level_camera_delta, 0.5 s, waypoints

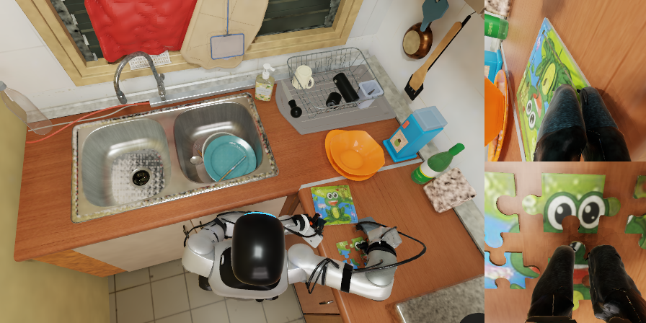R 440 986 185, 1 100 1, 97 -1 25, 12. L 309 997 283, 89 43 16, -32 83 -45, 0. Camera 1010, 2 88 47, 100 -2 0

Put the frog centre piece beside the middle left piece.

R500503495500503502493 L485525507498497511500
